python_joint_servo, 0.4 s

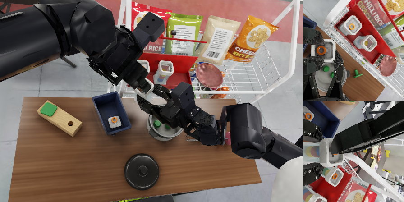R joints -31 -37 53 -124 -52 48 -33, 479 23 148, 73 46 -51, 61 -76 19, 40. L joints -92 42 -91 -99 109 59 13, 476 39 195, 19 -45 -87, -78 -61 15, 20. Camera 157 204 747, 42 -29 -86, -15 -96 25
right.servo_j([-0.537, -0.640, 0.932, -2.160, -0.911, 0.837, -0.573])
right.gripper.move(0.040)
left.servo_j([-1.614, 0.735, -1.589, -1.726, 1.895, 1.030, 0.227])
left.gripper.move(0.020)

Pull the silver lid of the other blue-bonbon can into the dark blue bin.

right.servo_j([-0.537, -0.641, 0.931, -2.163, -0.910, 0.835, -0.573])
right.gripper.move(0.025)
left.servo_j([-1.678, 0.754, -1.570, -1.729, 1.962, 1.098, 0.237])
left.gripper.move(0.005)
